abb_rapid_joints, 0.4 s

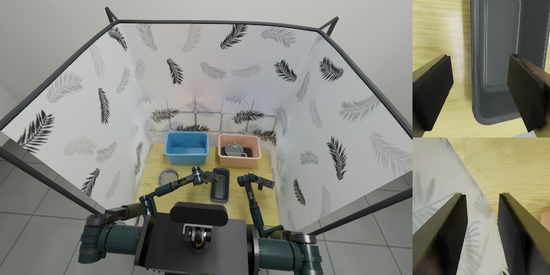R joints -81 91 69 -112 146 -109 30, 452 -386 149, 32 -47 -82, 44 84 -31, 22. L joints -116 -102 154 -92 -14 93 -70, 435 -22 125, 20 -29 -94, -2 -96 29, 42. Camera -96 -26 1281, 62 4 -78, 8 -100 1
T_ROB_R: MoveAbsJ [-80.8,91.3,68.5,-112.4,146.0,-109.3,29.6], vmax, fine, tool0;
T_ROB_R: g_MoveTo 21.7;
T_ROB_L: MoveAbsJ [-115.6,-102.1,154.4,-92.2,-14.1,93.2,-70.5], vmax, fine, tool0;
T_ROB_L: g_MoveTo 41.9;

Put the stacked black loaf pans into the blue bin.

T_ROB_R: g_MoveTo 22.3;
T_ROB_L: MoveAbsJ [-114.9,-102.4,154.4,-86.9,-13.6,87.9,-69.0], vmax, fine, tool0;
T_ROB_L: g_MoveTo 41.8;
